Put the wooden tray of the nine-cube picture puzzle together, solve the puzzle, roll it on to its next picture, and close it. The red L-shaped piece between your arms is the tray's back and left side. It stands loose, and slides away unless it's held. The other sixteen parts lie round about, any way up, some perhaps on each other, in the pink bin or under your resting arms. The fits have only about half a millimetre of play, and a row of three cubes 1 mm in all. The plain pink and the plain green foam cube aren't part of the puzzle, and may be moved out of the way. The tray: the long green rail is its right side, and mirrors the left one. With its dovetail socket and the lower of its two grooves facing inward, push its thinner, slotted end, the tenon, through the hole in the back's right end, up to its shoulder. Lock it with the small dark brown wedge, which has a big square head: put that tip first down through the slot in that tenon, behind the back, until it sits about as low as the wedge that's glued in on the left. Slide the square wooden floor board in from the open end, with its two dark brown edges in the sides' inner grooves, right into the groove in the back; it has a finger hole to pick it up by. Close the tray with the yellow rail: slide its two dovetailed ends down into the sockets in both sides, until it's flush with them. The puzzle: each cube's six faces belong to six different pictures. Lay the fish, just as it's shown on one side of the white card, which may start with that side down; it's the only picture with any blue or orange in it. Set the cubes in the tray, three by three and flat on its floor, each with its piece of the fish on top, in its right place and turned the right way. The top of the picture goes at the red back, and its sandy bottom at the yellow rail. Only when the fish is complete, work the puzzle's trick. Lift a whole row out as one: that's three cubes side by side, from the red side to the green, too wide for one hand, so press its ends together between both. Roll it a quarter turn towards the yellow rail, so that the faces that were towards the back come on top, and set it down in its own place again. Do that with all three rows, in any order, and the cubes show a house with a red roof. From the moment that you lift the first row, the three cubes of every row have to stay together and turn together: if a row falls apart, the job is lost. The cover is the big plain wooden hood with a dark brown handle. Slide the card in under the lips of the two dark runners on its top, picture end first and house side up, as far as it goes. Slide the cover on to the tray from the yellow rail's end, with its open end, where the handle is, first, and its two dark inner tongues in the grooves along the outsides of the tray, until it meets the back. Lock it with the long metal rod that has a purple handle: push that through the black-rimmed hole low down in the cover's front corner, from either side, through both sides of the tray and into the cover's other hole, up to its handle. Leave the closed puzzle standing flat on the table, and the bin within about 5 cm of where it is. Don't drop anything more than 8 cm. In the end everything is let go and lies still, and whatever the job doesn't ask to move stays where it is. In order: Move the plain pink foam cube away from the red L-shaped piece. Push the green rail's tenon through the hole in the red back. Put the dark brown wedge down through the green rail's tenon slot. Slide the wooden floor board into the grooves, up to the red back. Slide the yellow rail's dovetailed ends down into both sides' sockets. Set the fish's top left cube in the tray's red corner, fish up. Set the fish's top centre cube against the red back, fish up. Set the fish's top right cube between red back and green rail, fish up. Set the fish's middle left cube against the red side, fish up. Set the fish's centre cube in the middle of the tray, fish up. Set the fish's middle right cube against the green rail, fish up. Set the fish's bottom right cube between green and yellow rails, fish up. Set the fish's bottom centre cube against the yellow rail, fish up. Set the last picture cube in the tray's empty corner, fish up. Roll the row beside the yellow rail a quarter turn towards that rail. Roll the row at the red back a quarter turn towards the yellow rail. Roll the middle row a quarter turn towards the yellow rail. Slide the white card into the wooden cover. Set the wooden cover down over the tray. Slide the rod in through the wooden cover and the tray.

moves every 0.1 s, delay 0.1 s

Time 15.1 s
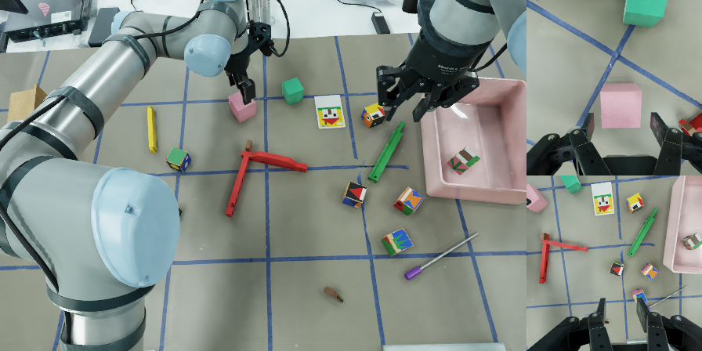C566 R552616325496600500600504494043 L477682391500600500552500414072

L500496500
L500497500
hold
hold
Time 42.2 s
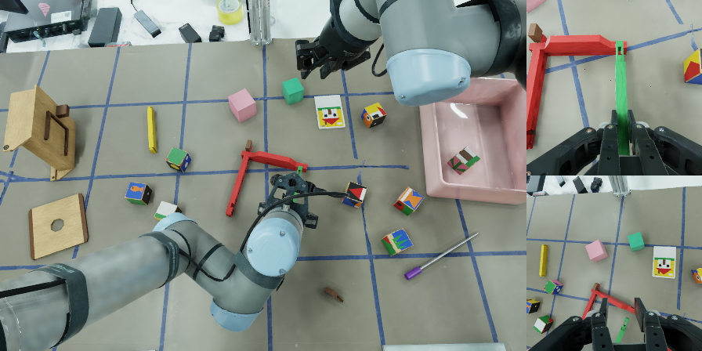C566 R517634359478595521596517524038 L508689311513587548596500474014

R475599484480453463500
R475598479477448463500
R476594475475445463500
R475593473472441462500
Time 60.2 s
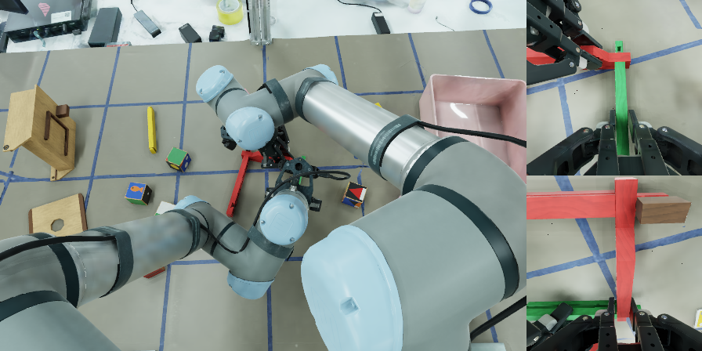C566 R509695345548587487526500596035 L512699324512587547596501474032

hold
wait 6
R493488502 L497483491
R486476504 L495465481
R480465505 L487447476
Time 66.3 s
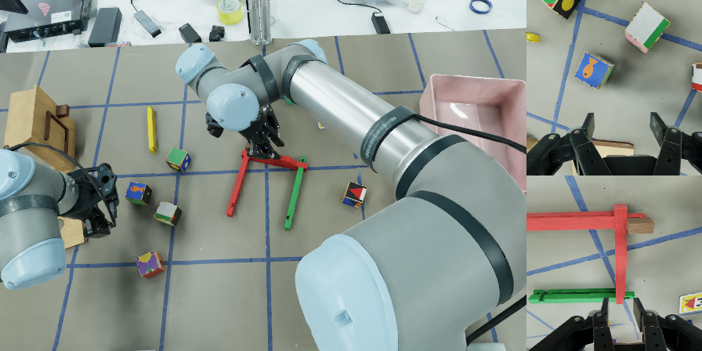C566 R503683347548587487526500596035 L392685307499599511534511407071

L388534463488501500500
L402530462489501499500
L426523467492501498500
L451515477495501498500
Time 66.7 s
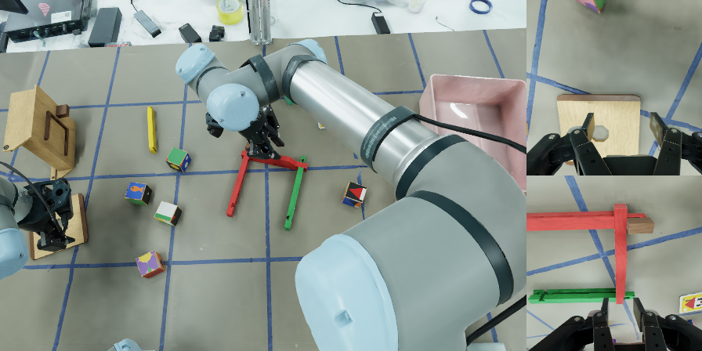C566 R503683347548587487526500596035 L368692298499600502533502406071

L472508486497500499500
L485504493
L493502497
L496501499
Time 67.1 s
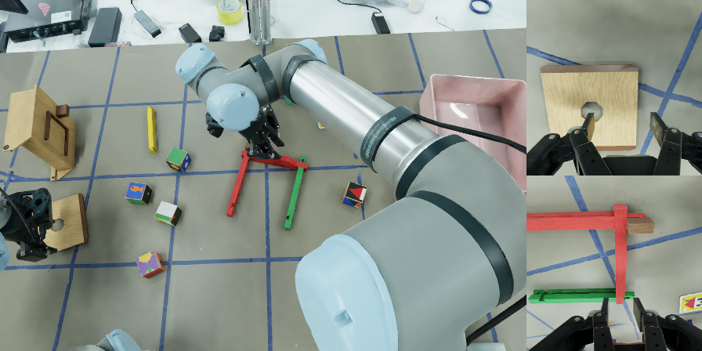C566 R503683347548587487526500596035 L363693296500600500533500406071

L498500500
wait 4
R500500500490481503500
R500500500479463505500
R500500500470445508500
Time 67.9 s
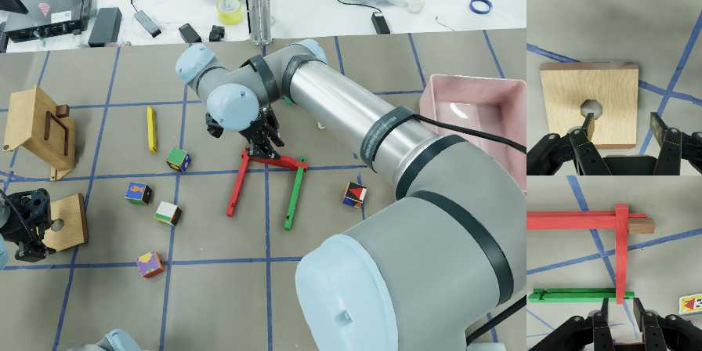C566 R503683347548587487519504598035 L362693296500600500533500406071

R500500500463434509500
R500500500460428510500
R500500500458425511500
R500500499457424511500
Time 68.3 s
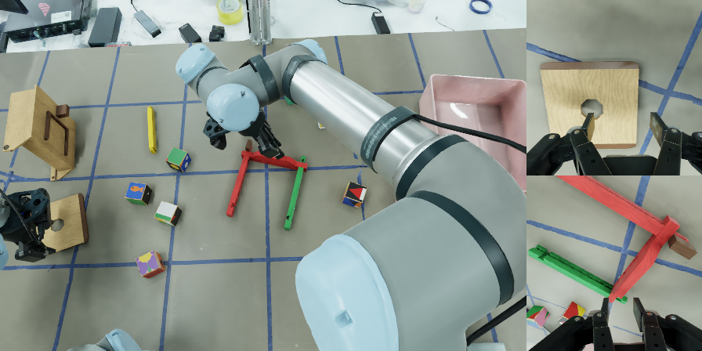C566 R503683347548587487465533588035 L362693296500600500533500406071

R500500499457423511500
R500500499467440509500
R500500499477458506500
R500500500486475504500
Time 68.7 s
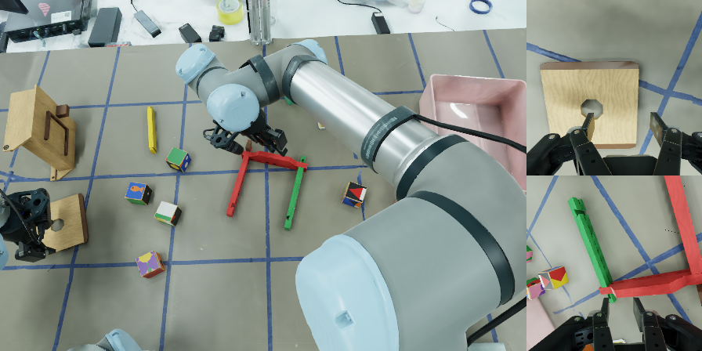C566 R503683347548587487424549542035 L362693296500600500533500406071

R500500500493487502500
R499500500496494501500
R500500500498497500500
hold
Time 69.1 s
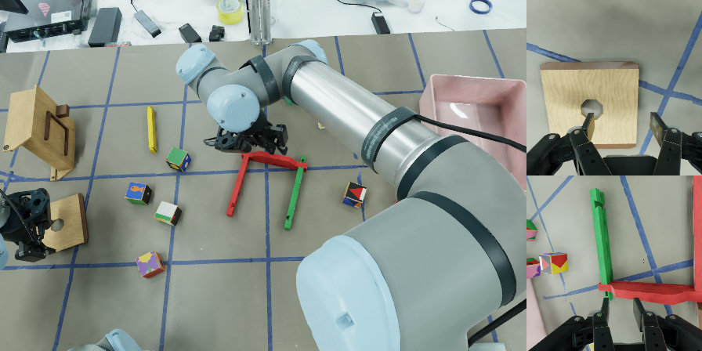C566 R503683347548587487419550531035 L362693296500600500533500406071

hold
R500501498499498500500
R501501491497496501500
R502501481494492502500
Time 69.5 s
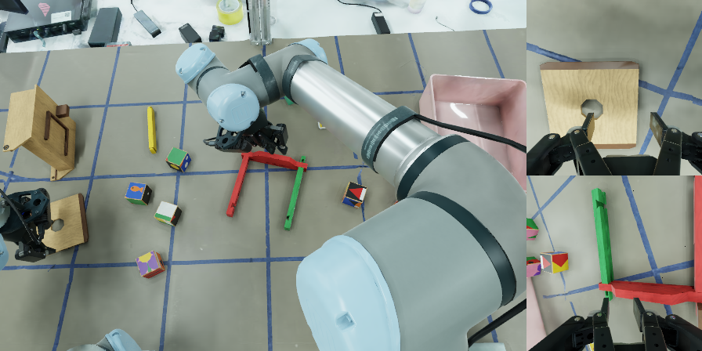C566 R503683347548586487419550529035 L362693296500600500533500406071

R504500468490486503500
R506499455486481505500
R509499442482476506500
R513500430479471507500
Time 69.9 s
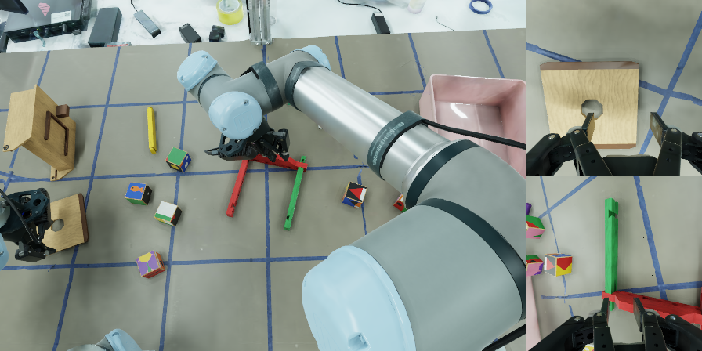C566 R504683337548587484414549511035 L362693296500600500533500406071

R516501420476467509500
R520502411474465510500
R523503404473463511500
R526504400473462512500
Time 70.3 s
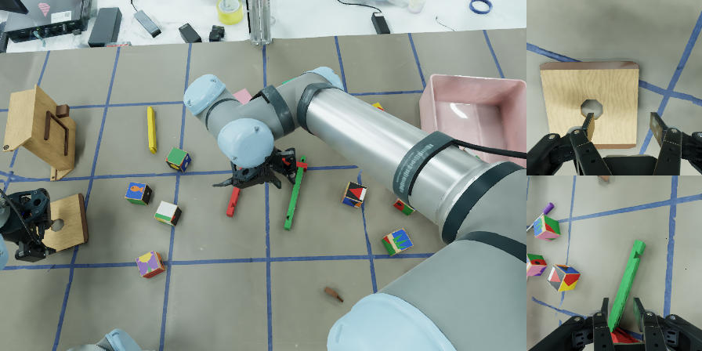C566 R509683316546586479412541476035 L362693296500600500533500406071

R528506397473461512500
R530508397473462512500
R530509400474463512500
R530510405476466512500
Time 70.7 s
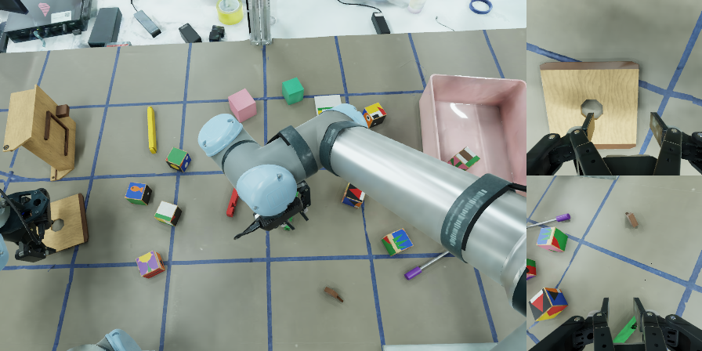C566 R515684295545586475420526445035 L362693296500600500533500406071

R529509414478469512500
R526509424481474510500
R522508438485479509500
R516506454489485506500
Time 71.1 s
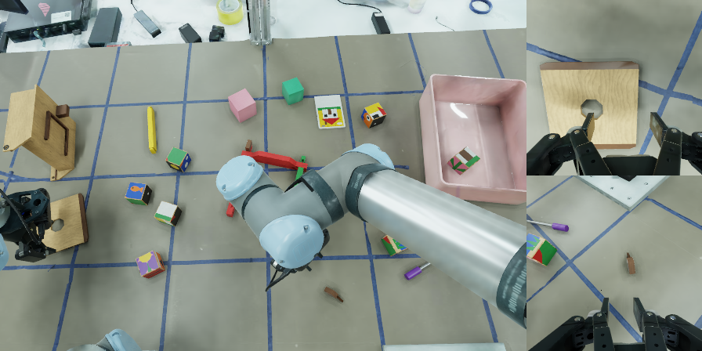C566 R522687275544585471435507424035 L362693296500600500533500406071

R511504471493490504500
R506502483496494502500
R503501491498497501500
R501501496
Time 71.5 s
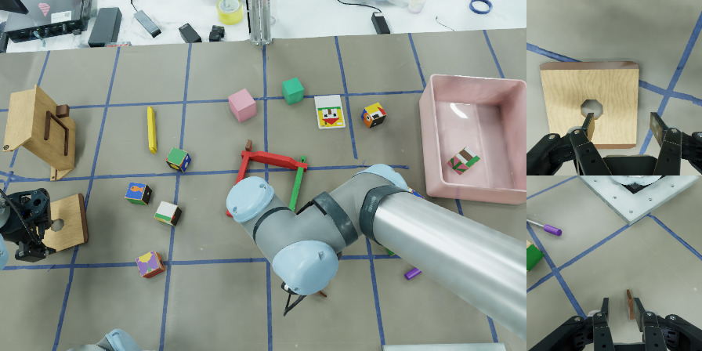C566 R524687268543585469441501419035 L362693296500600500533500406071

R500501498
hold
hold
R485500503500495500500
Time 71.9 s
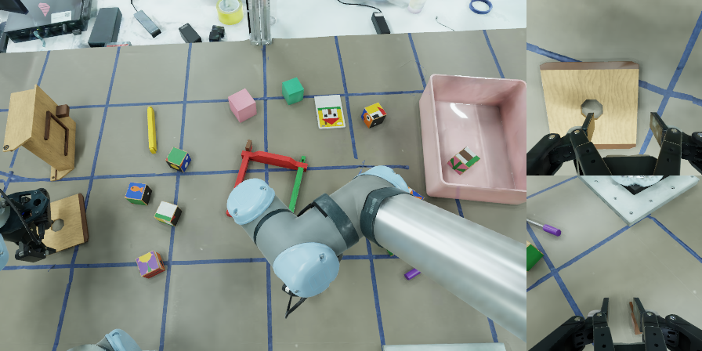C566 R524687268543585469442500419035 L362693296500600500533500406071

R455500508500486500500
R439500510500482500500
R446500509500484500500
R461501505500488500500
R477501503500493500500
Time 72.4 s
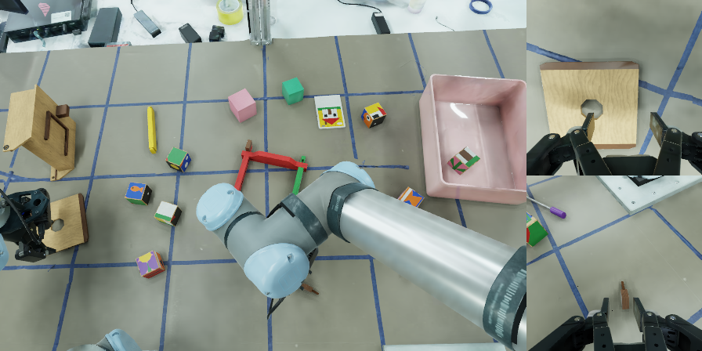C566 R511687270547585476454500411035 L362693296500600500533500406071

R489501501500497500500
R495500501
R498500501
hold
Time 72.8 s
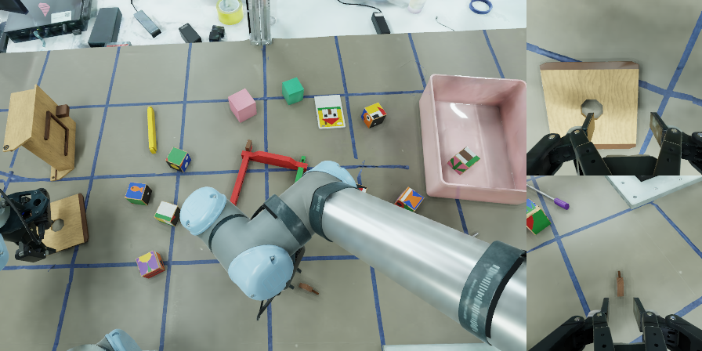C566 R509687270547585477455500411035 L362693296500600500533500406071

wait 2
R507512497500499500500
R520532490
R527542485500498500500
R525537487
R518526490
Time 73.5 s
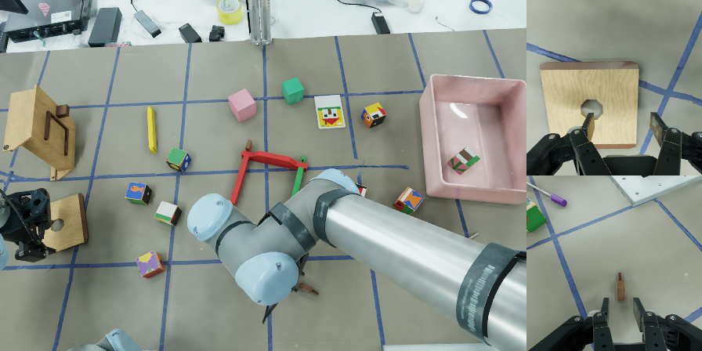C566 R513694268547585477456500410035 L362693296500600500533500406071

R511515494
R506507497
R504503499
R502501500
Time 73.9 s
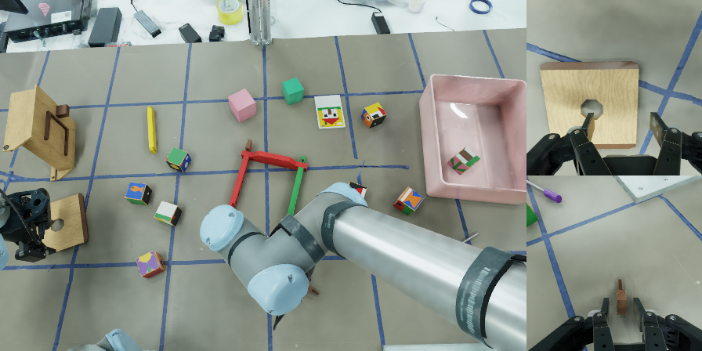C566 R515698266548585478457500410035 L362693296500600500533500406071

hold
hold
hold
hold
R500499500500500500465
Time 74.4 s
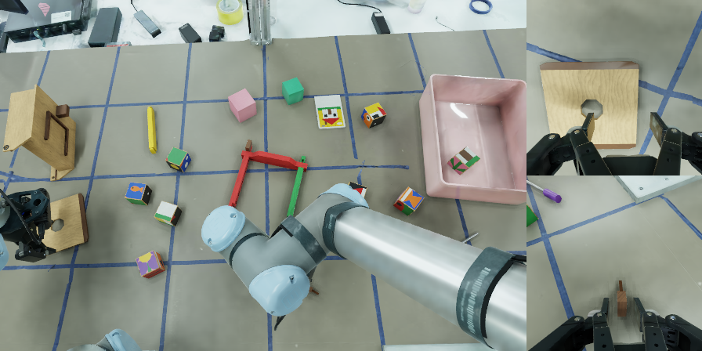C566 R516698266548585478457500410035 L362693296500600500533500406071

R500499500500500500465
R500499500500500500464
hold
R499499500500500500478
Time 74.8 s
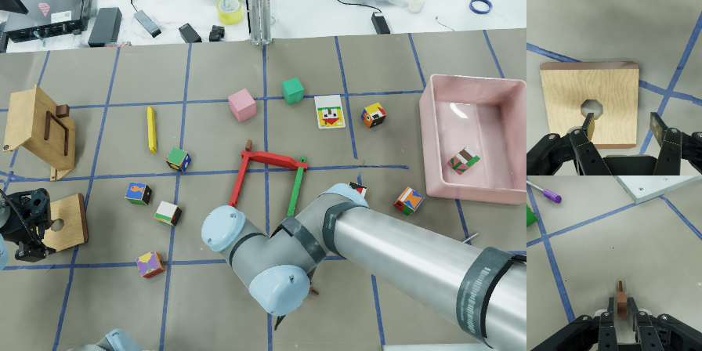C566 R516698266548585477457500410011 L362693296500600500533500406071

R499500501500500500488
R499500501500500500488
R499500500500500500488
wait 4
R500483500
R500466501
R500449508
R501437515
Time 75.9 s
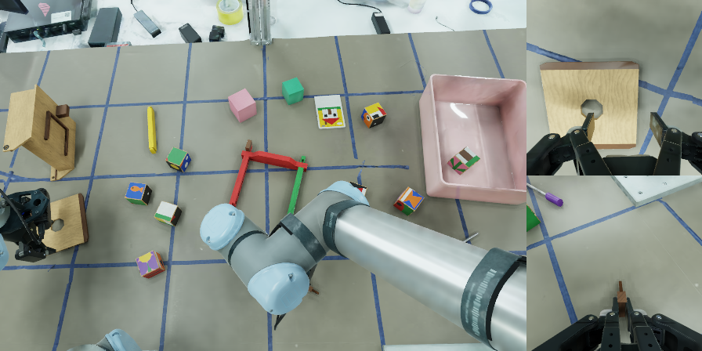C566 R516693267548585477457500410011 L362693296500600500533500406071

R501448514
R501463512
R501478507
R501488504
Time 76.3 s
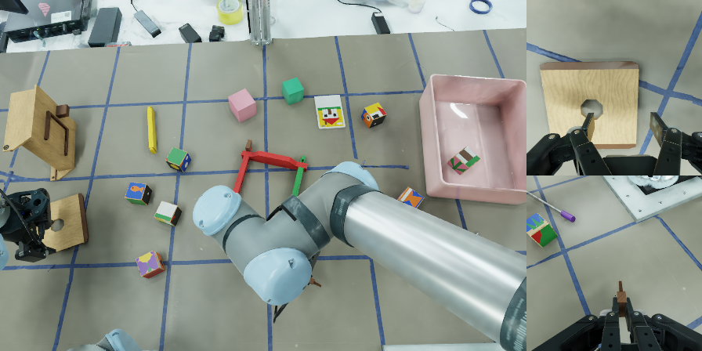C566 R516682270548585477457500410011 L362693296500600500533500406071

R501494502
R500497502
R500498501
hold
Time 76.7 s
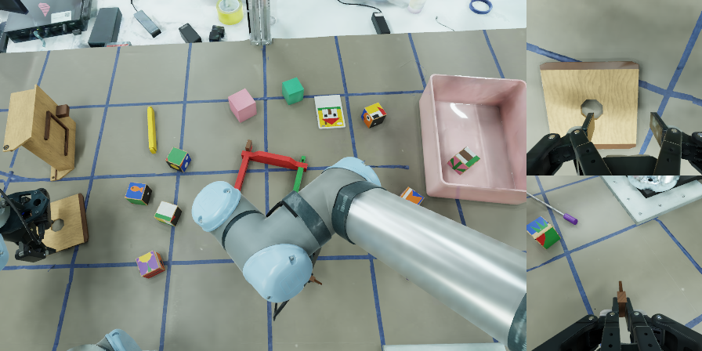C566 R516681270548585477457500410011 L362693296500600500533500406071

hold
R499500505502501501490
R496503515506506502490
R492507532513514504490
R489510552520523507490
R486513573527533509490
R486513592533542512490
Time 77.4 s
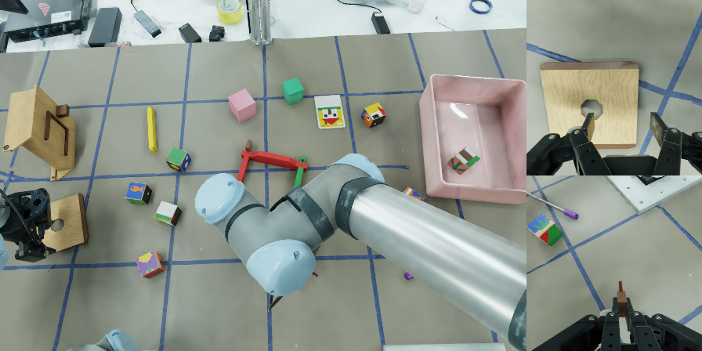C566 R514682279542589482445509417011 L362693296500600500533500406071

R488511608537549515490
R493506620540554517490
R500500627541557519490
R507494629541558520490
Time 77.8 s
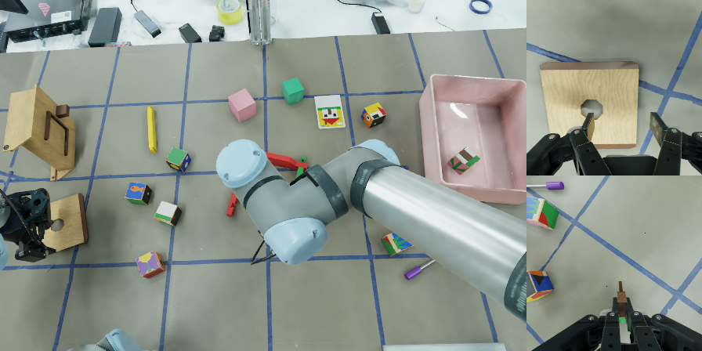C566 R511685304526597497416521451011 L362693296500600500533500406071

R515488625539556521490
R520484616536553521490
R523481602531546520490
R523482584526538518490
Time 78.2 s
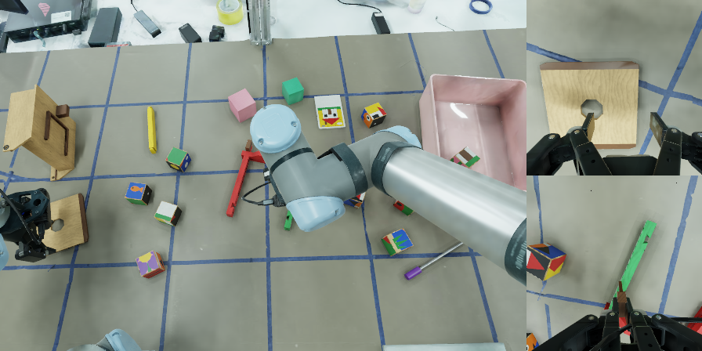C566 R514682334513597520401514500011 L362693296500600500533500406071

R519485561519528514490
R514490539512518509490
R508494523507511505490
R505497512504506503490
